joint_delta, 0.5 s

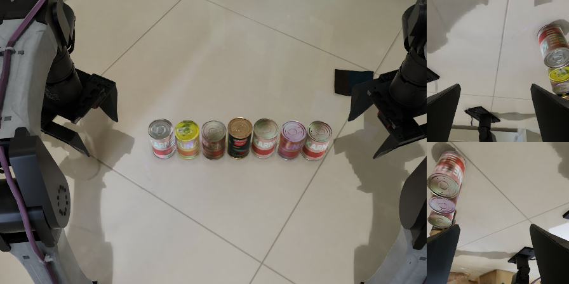R joints -10 106 106 -92 0 59, 313 -254 187, -2 1 -100, -94 -35 1, 83. L joints 6 106 106 -91 0 -57, 313 235 184, -2 -1 -100, 89 -45 -2, 84. Camera -102 21 806, 54 0 -84, 1 -100 0

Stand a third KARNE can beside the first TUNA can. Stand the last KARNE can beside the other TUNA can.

done
